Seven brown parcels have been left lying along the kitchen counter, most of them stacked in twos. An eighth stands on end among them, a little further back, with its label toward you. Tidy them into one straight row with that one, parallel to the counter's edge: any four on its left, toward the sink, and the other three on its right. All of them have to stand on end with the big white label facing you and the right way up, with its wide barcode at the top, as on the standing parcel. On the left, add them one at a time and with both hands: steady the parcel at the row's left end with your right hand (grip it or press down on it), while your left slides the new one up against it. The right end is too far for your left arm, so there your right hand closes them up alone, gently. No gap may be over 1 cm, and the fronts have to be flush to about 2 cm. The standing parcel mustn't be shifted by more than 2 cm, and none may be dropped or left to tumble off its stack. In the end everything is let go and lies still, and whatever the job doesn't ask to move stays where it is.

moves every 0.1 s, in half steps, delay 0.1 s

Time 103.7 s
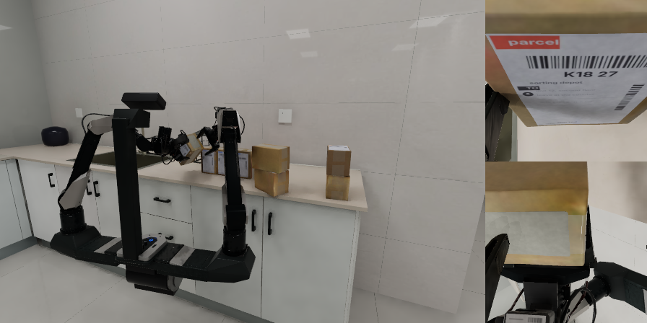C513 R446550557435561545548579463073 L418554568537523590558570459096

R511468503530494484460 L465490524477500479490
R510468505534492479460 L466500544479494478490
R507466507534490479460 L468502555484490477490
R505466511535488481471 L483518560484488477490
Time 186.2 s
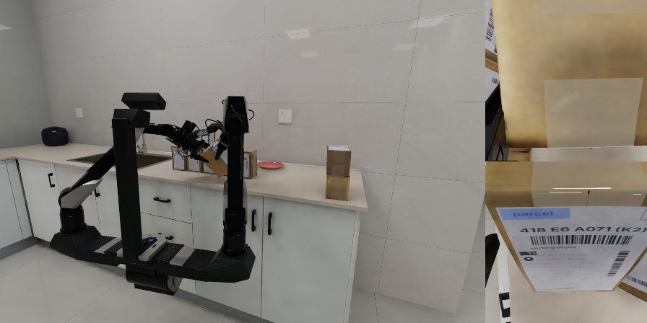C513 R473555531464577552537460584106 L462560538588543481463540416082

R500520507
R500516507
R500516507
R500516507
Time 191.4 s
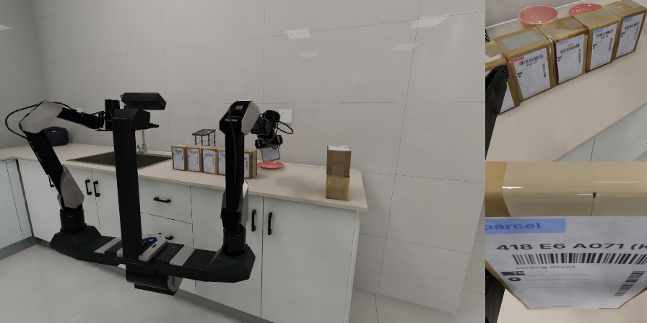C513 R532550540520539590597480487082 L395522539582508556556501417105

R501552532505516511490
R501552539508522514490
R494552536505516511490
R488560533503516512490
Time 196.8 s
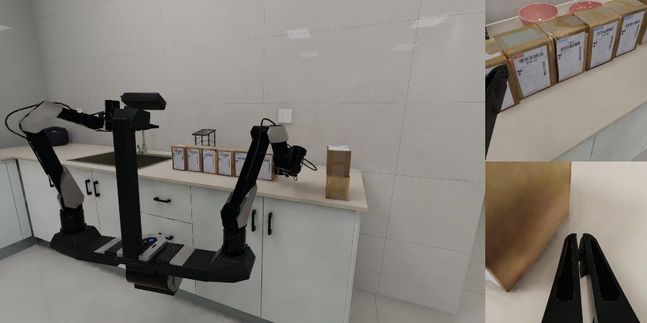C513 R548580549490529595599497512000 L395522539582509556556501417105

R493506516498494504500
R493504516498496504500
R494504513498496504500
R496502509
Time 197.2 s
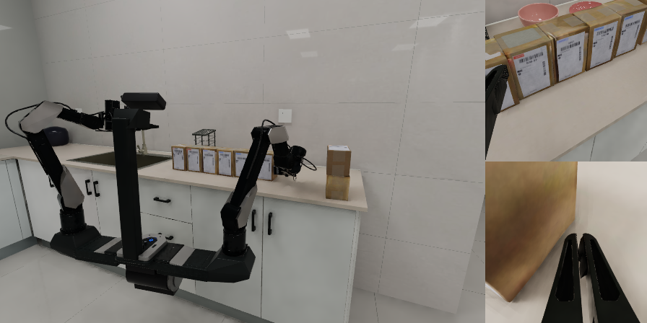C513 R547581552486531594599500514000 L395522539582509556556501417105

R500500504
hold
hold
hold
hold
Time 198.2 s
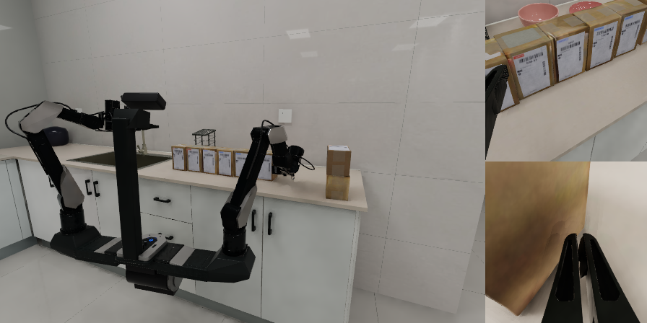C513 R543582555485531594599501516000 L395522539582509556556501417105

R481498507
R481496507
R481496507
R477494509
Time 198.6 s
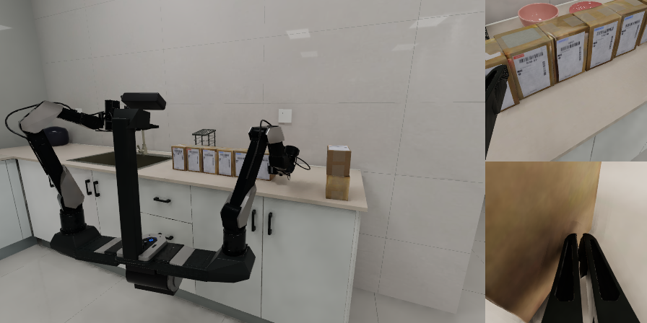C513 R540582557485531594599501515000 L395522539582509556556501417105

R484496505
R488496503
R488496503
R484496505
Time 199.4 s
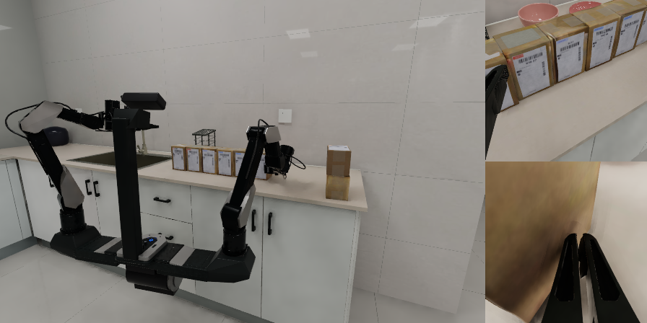C513 R536582558486532594599501514000 L395522539582509556556501417105

R489494502
R491496501
R491494501
R491496501
R494496501
R498496501
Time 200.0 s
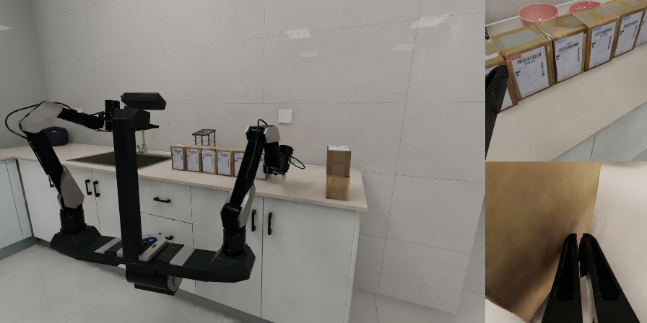C513 R535582559486531594599501515000 L395522539582509556556501417105

hold
hold
R514498492
R526498484
R533490463
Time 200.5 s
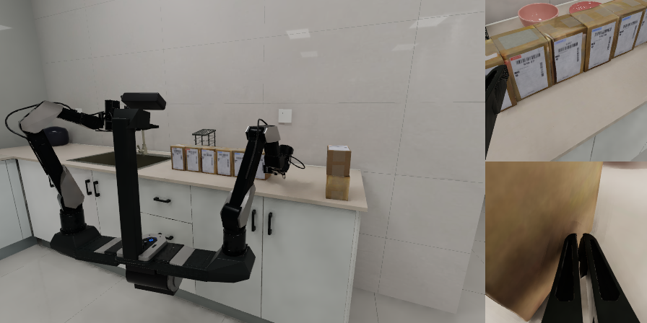C513 R535581558483530594598501517000 L395522539582509556556501417105

R537486442
R537480430500508500500
R535478427500512500500
R530482442500512500500
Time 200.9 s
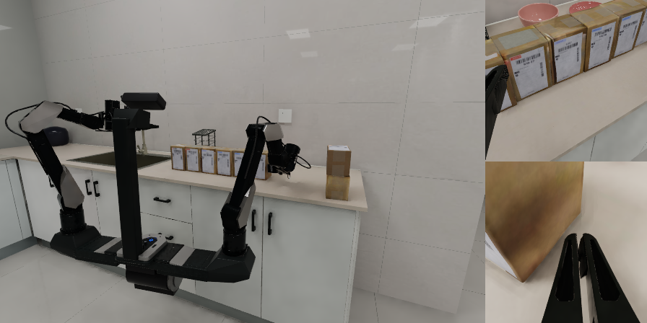C513 R540577547485530594599501515000 L395522539582509556556501417105

R530480442501516502500
R534478437502520503500
R538474429505524504500
R529482452504518502500
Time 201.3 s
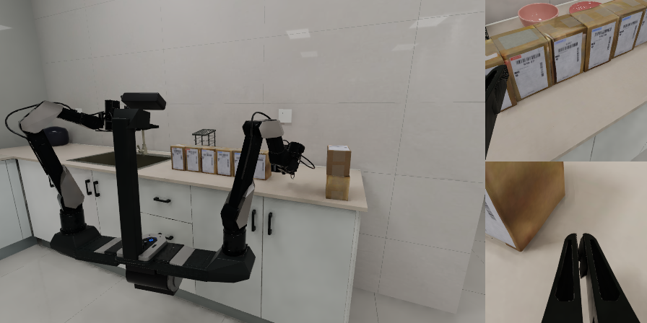C513 R545572536494527596600503505000 L395522539582509556556501417105

R525484449503518501500
R528482438504520502500
R535474427507524503500
R525482449504516502500
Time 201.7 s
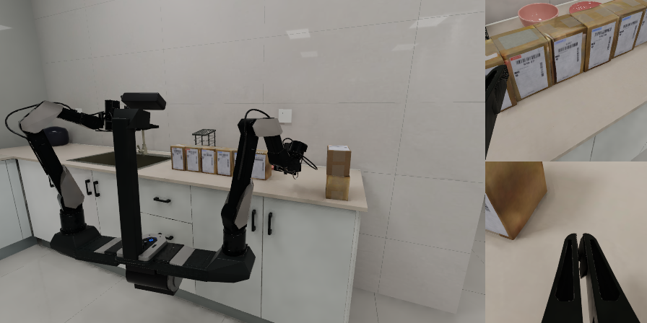C513 R549568525504524597600505494000 L395522539582509556556501417105

R525484449503514501500
R528482438506518501500
R535478424506522501500
R525486449503516501500
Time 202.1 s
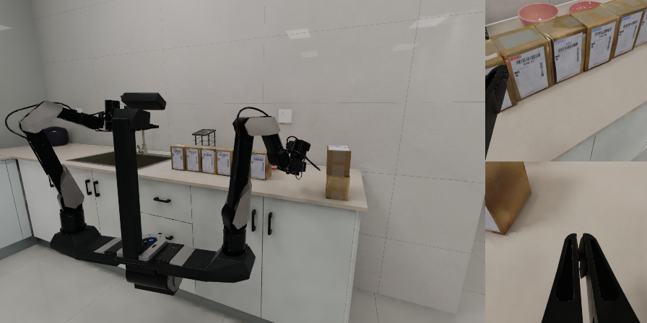C513 R552564515512520597599506487000 L395522539582509556556501417105

R528484450503514498500
R529482440504514500500
R539476426506518499500
R528484450503514498500
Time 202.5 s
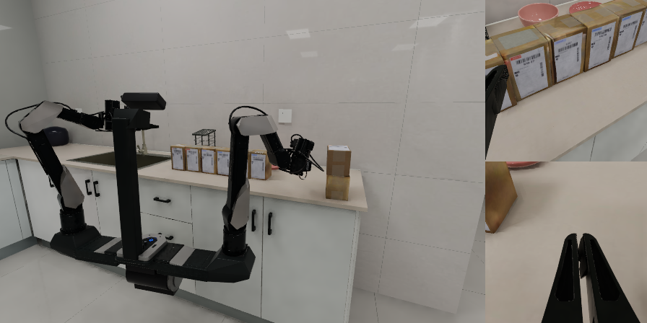C513 R557559505519516597598506480000 L395522539582509556556501417105

R531484451503512498500
R532480442503510498500
R544472430505514497500
R533480451502512496500
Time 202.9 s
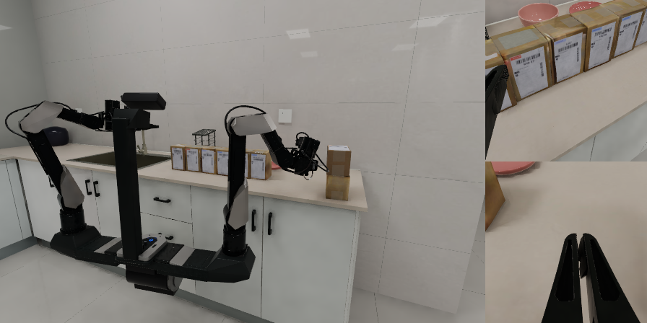C513 R561555495523512597597505476000 L395522539582509556556501417105

R534480453502512496500
R537474446504510495500
R548466433505512492500
R534480453504510495500
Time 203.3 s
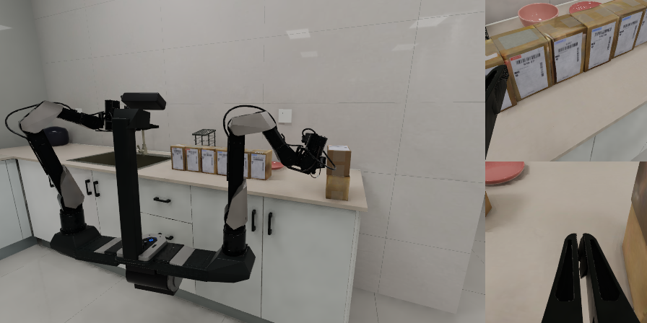C513 R566549486527508596596502473000 L395522539582509556556501417105

R541486456502510496540
R548482452502508496540
R561474439503512493540
R542486458502510496540
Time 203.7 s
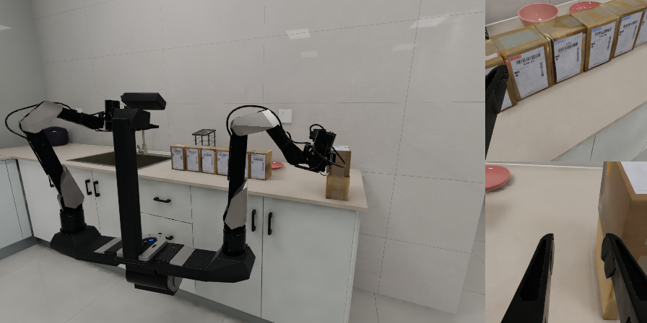C513 R573544479531504595595499469044 L395522539582509556556501417105

R546494472502508499540
R551494480502506499540
R555494478503508498531
R544498480503508501516
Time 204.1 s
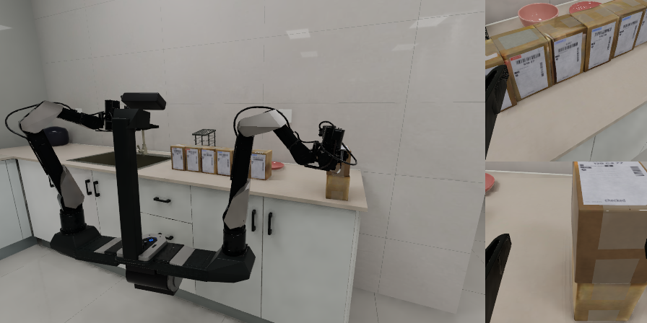C513 R580541475533502594594497467101 L395522539582509556556501417105

R538506489501504502505
R535508495
R531510497502502503500
R528510499
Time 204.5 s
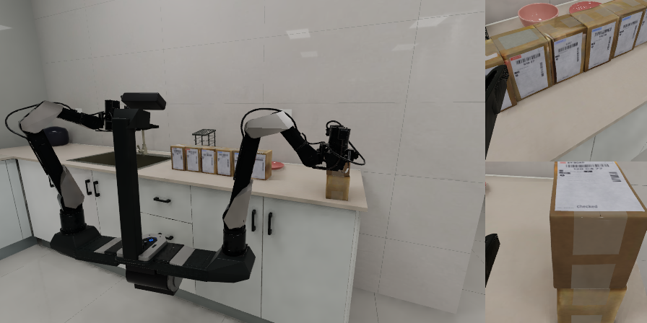C513 R585541475533501594594498467106 L395522539582509556556501417105

R525510499502502503500
R525508499
R525508499502502503500
R522508498
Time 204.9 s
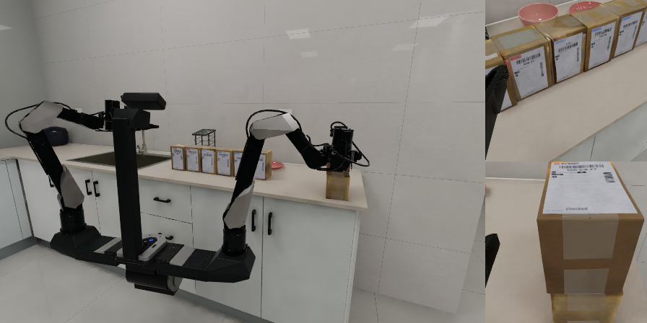C513 R588541476532500595595500468106 L395522539582509556556501417105

R517508494
R512506493
R510506494
R510506494
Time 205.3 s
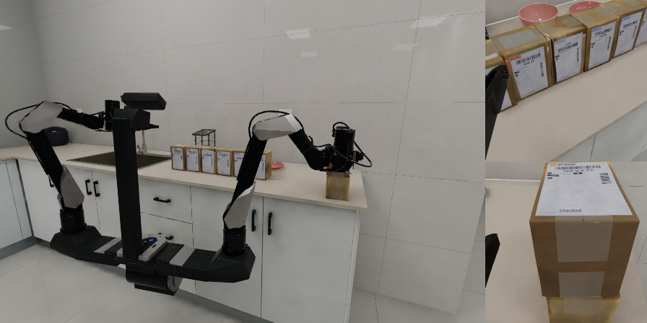C513 R589542476532500595595500468106 L395522539582509556556501417105

R510506494
R507504493
R504502495
R502502496
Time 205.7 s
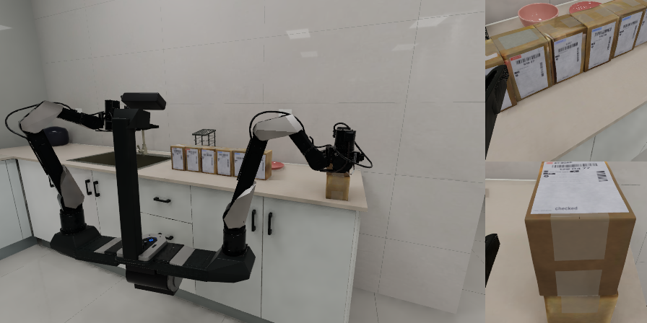C513 R590542476533500595595500467106 L395522539582509556556501417105

hold
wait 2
R508510516500498500500
R515520535500496500500
R519532557501494502500
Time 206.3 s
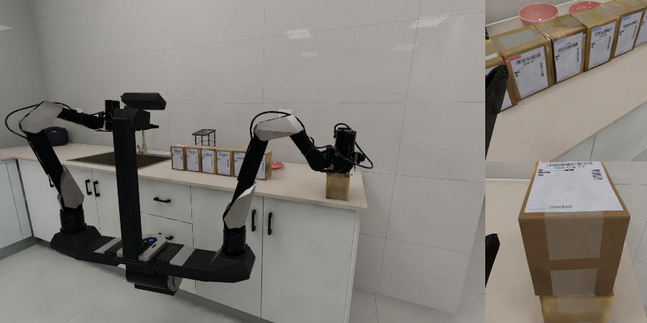C513 R592544478533500594594500467106 L395522539582509556556501417105

R517536562
R510526543
R507524538
R509520537
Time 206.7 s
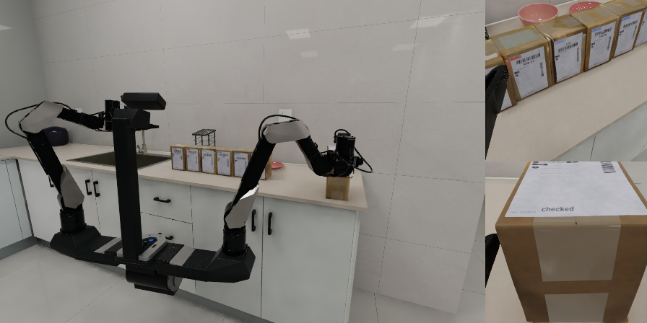C513 R595549486532500595595500468106 L395522539582509556556501417105

R506522541
R506520532
R504514526
R504512521
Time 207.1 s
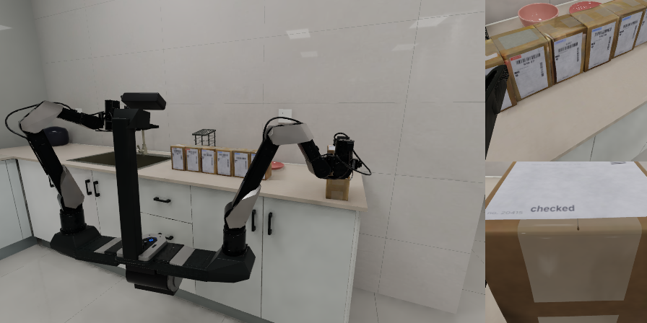C513 R597553492532500595595501468106 L395522539582509556556501417105

R503508520
R502508518
R502506518
R502506518
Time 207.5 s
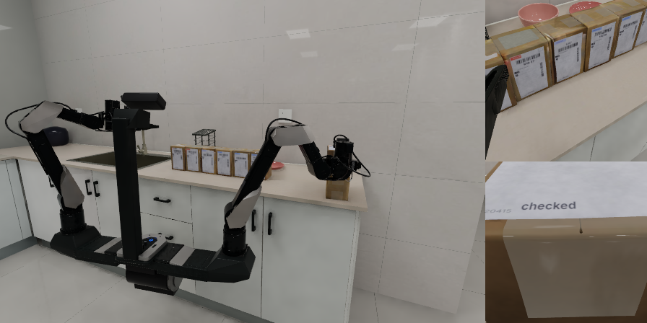C513 R597554495532500595595501468106 L395522539582509556556501417105

R501506516
R500502512499498498460
R499500506499498498460
R498498504502498499471
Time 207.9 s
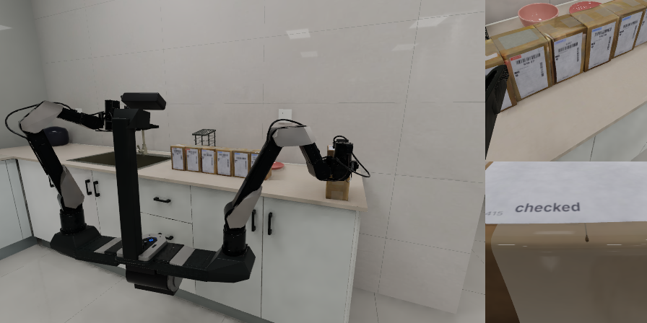C513 R598555496532500595595501468086 L395522539582509556556501417105

R498498504502498499477
R498500504499498498477
R498500504499500498477
hold
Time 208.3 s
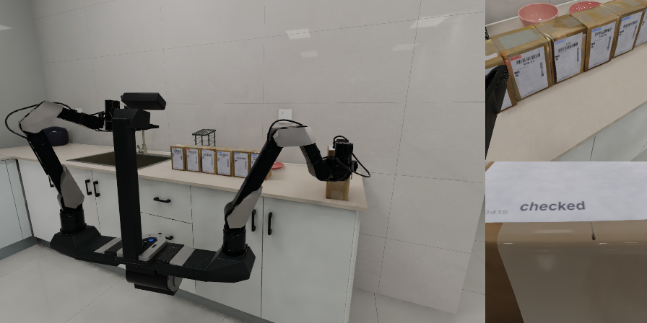C513 R598555496531500595595500469086 L395522539582509556556501417105

hold
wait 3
R497476499501500502490 L514504508493500493500
R496452500 L529508513485500488500
R475436506503498508490 L550520516480500482500
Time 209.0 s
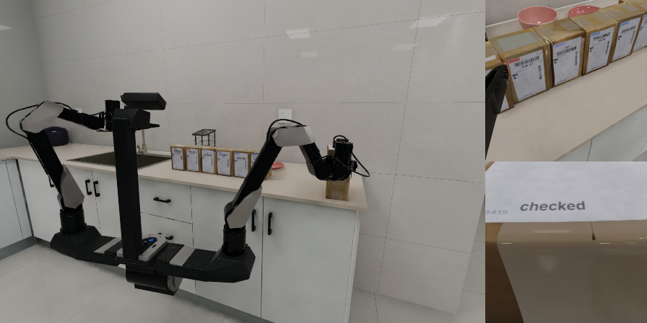C513 R598553497531501595595504469086 L396522541582507556557494418105

R456428508506496510490 L564522517475502478500
R437436513508496516490 L564524512476504480500
R431448514507496519490 L559524508478504480500
R437460513507496519490 L549516503482504483500
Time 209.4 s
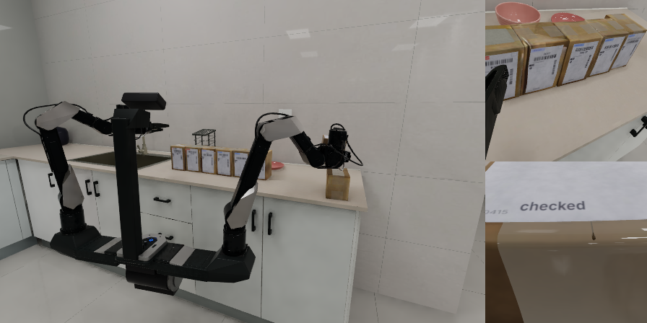C513 R588543499529501596594519472086 L408526544584503555553471420105

R437466516507496519490 L551518499482504483500
R432474519506494525490 L558520499478504480500
R442478517504494518490 L550520497482506486500
R442480517506494517490 L551524495482506486500
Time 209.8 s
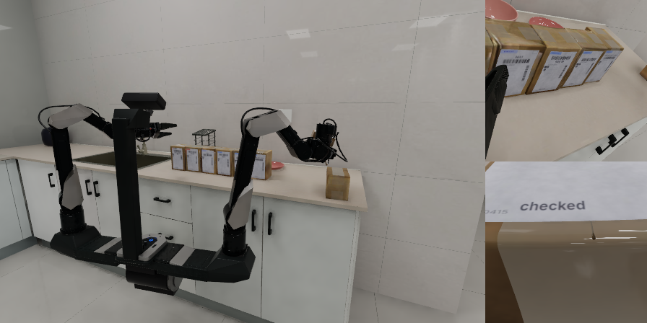C513 R576540503525502597590536476086 L417530544585500552547454424105

R435484521507494526490 L556518491480504479500
R445488518504494518490 L549518491484504486500
R444486520505492516490 L549524491484506486500
R438488525506492525490 L552516489480506479500
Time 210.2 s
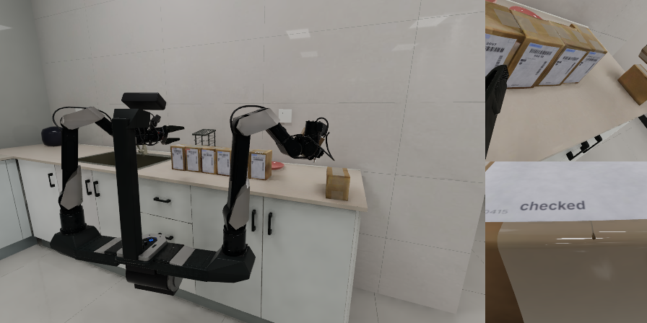C513 R566538507521502598583552481086 L426532543586495551538440430105

R443490521504492518490 L546518488483504484500
R443486521505492516490 L545522489484504486500
R438486525505492523490 L546516488481506481500
R438486525504492518490 L544516487485506483500
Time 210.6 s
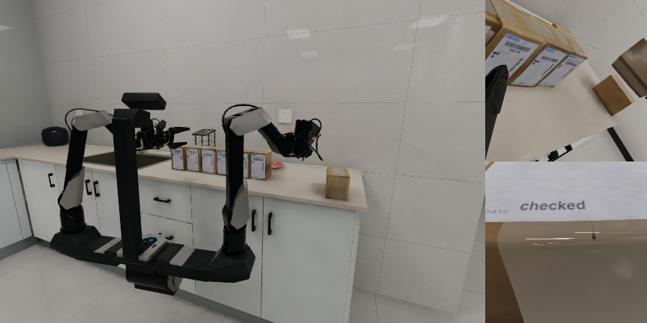C513 R554538512515503599573567487086 L434535542586491549527426438105

R438482525505492516490 L542518488484504486500
R434482527507492519490 L540514489482504483500
R431482529505490520490 L542514488483504480500
R429480530506488517490 L541516491482504483500
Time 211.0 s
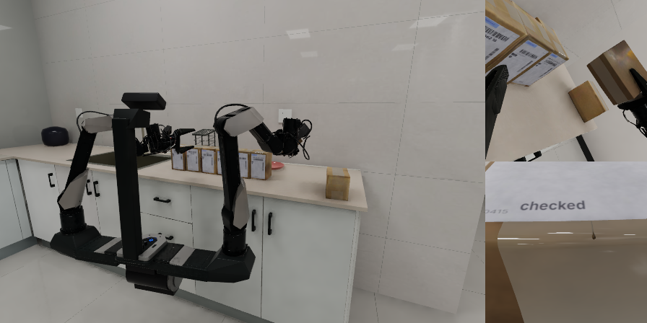C513 R542536517510502600562578492086 L442538540586486549516417447105

R429476530508490516490 L541516491483504484500
R426476529507490515490 L538510493484502482500
R449482517506492506490 L526506493490502487500
R452484518507492507490 L526506493489502490500
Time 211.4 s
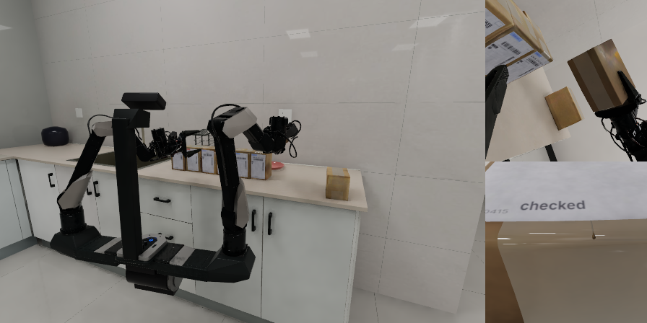C513 R529533523503500600553585499086 L448542540585483549507410456105

R445486525506494513490 L528500497485502483500
R426484529507488515490 L536500494484502482500
R449484517507492507490 L526508496489502490500
R451488516506494506490 L526504496490502487500
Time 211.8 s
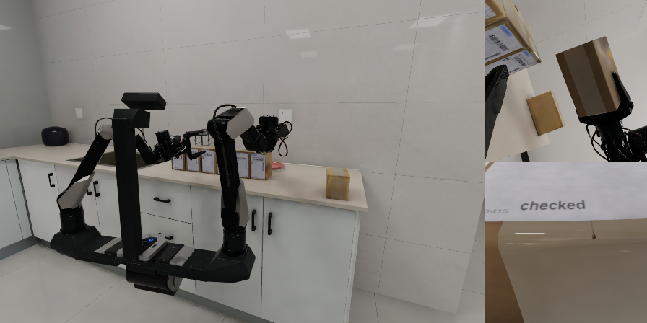C513 R519532527499497600545589503086 L453543540584480551499406466105

R443492521506494510490 L529496498487502482500
R423494524507488512490 L538500497484502482500
R450494514506492506490 L526504496489502490500
R452500513503494505490 L524500497491502489500
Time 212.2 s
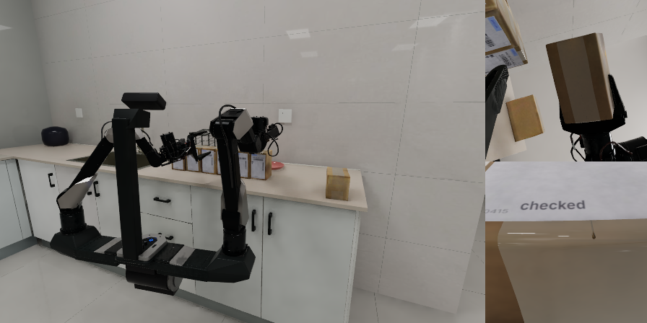C513 R508533531494495600538592507086 L458543540582476552489404475105

R452502513504496507490 L523494500488502484500
R443504514505490509490 L527498498489502486500
R455506511503494508490 L522502498491500489500
R473504510 L515498498493500493500
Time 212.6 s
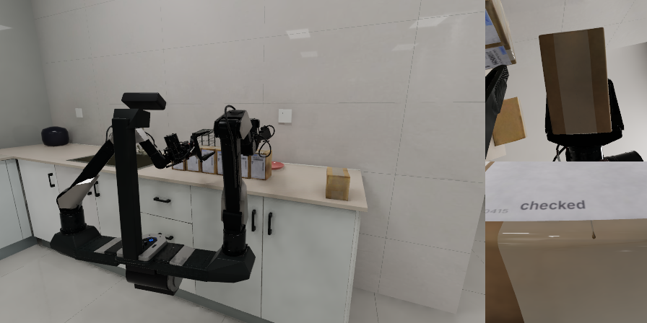C513 R499534533493493600532594509086 L462542541580473554480404482105

R475500506502496503490 L511496495496502493500
R479498504 L511496495496502493500
R479500504 L512500497495500496500
R483500503502498503490 L511500495495500496500
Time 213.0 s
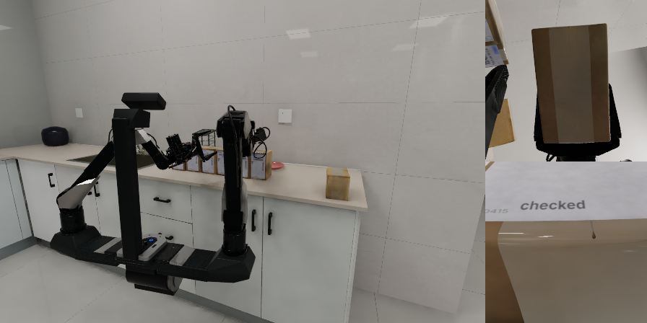C513 R495535534491493599531595509086 L463541541579471555476404485105

R486498504 L509498495497502495500
R488500503 L510500496497502495500
R486500504501498502490 L510502496495502496500
R488498503 L510500496
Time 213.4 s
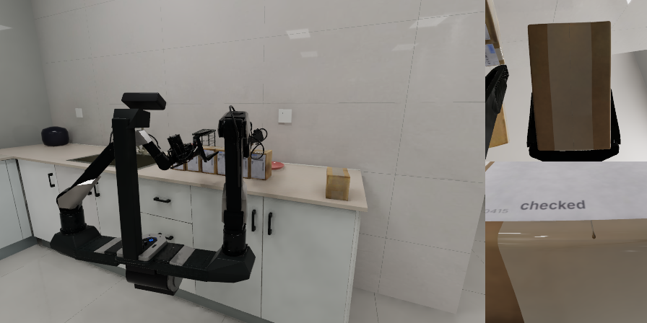C513 R492536535490493599529595510086 L465541541578471555473405488105

R495496503 L506498494
R498496501 L504500495
R501496502 L504502495
R503494501 L502502496
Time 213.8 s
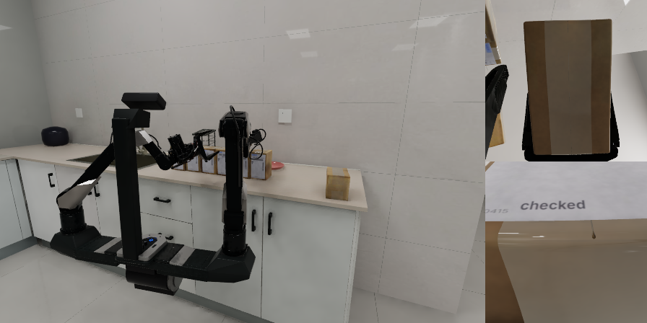C513 R491536535490493599528595510086 L465541541578470555472405488105

R503494501 L502500496
R503494501
R503494501
R501496502
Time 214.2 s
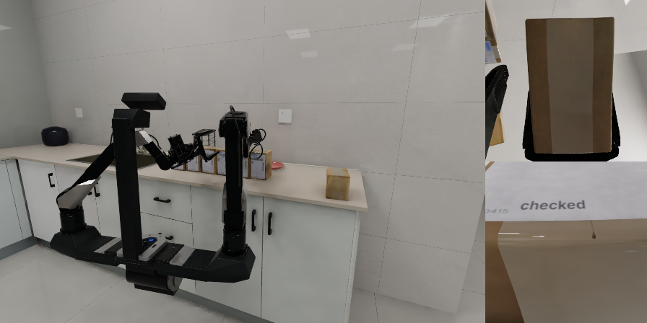C513 R491536535490493599528595510086 L465541541578470555472405488105

hold
hold
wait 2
L526498505499498498500
L553494510498496497500
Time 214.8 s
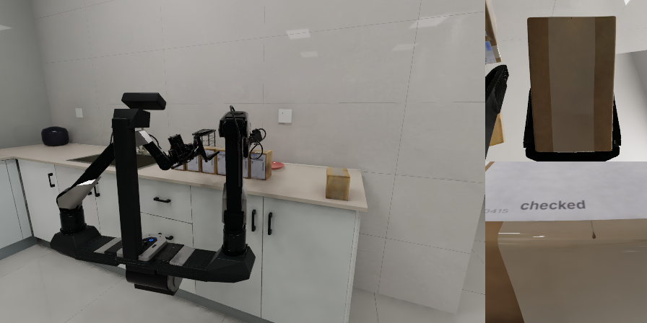C513 R491535535490492599528595510086 L467540541577470556472405488105

L565492509
L557490509
L546484509
L532486506
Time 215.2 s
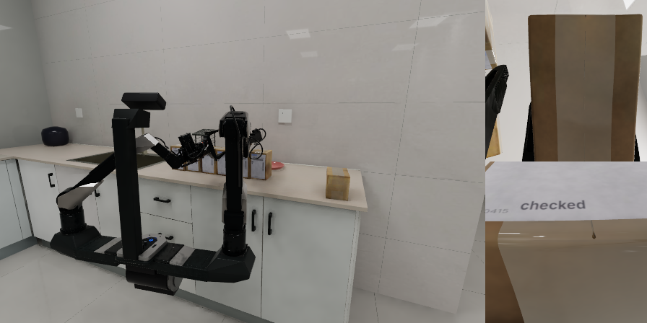C513 R491535535490492599528595510086 L478539543577470557471405489105

L526488505
L524492504
L521494503
L517496504
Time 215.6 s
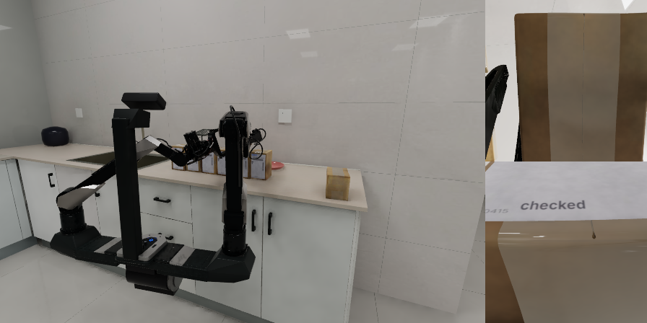C513 R491535535490492599528595510086 L483537544577470557471405489105

L515496502
L514496503
L515496502
L513498502
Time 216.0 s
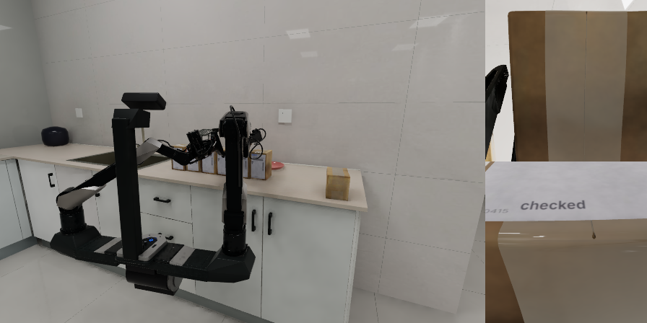C513 R491535535490492599528595510086 L486536544577470557471405489105

L507500500500500500460
L503500501500500500460
L500500500500500500470
L500500500500500500482
